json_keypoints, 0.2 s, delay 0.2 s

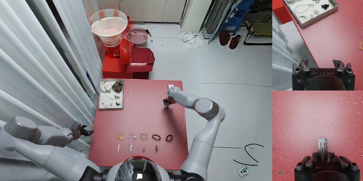R 583 -223 47, 13 1 -99, 10 -99 0, 26. L 329 382 111, 40 -22 -89, -48 -88 0, 71. Camera 33 3 1357, 46 3 -89, 5 -100 -1
{"right": {"points": [568.0, -224.8, 166.0, 580.7, -200.0, 47.0, 585.4, -246.2, 46.9]}, "left": {"points": [280.2, 408.3, 217.9, 306.6, 341.7, 111.4, 350.5, 421.3, 111.4]}}

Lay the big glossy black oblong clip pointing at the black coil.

{"right": {"points": [491.2, -227.3, 165.6, 504.5, -216.1, 46.4, 506.1, -236.0, 46.4]}, "left": {"points": [280.3, 408.4, 218.1, 306.7, 342.0, 111.6, 350.6, 421.6, 111.6]}}
